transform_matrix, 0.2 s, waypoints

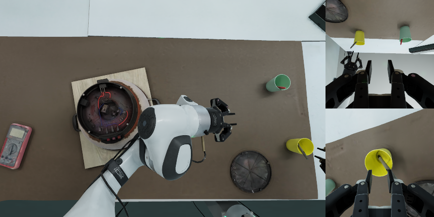R 364 -645 160, 19 -13 -97, -94 26 -21, 31. L 494 -236 286, 6 -80 -59, 100 8 0, 32. Camera 458 10 879, 12 -2 -99, 0 -100 2
right matrix: -0.276 -0.943 0.186 0.364 -0.958 0.255 -0.128 -0.645 0.074 -0.213 -0.974 0.160; gripper: 0.031
left matrix: -0.048 0.997 0.062 0.494 0.592 0.078 -0.802 -0.236 -0.804 -0.002 -0.594 0.286; gripper: 0.032

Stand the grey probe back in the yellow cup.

right matrix: -0.273 -0.944 0.183 0.355 -0.959 0.253 -0.123 -0.636 0.070 -0.209 -0.975 0.206; gripper: 0.032
left matrix: -0.049 0.997 0.062 0.494 0.593 0.079 -0.801 -0.236 -0.804 -0.002 -0.595 0.286
